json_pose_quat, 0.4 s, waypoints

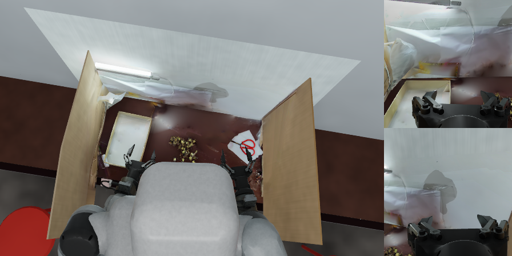R 307 -215 250, 96 14 -24, 15 -99 1, 89. L 331 148 143, 90 -19 -38, -20 -98 0, 88. Camera 21 -40 1394, 31 -1 -95, 2 -100 2
{"right": {"position": [0.307, -0.215, 0.250], "rotation": [0.040, -0.785, -0.061, -0.616], "gripper": 0.089}, "left": {"position": [0.331, 0.148, 0.143], "rotation": [0.058, 0.828, -0.083, 0.552], "gripper": 0.088}}

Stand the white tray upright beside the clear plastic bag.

{"left": {"position": [0.363, 0.163, 0.091], "rotation": [0.050, 0.866, -0.089, 0.490], "gripper": 0.051}}
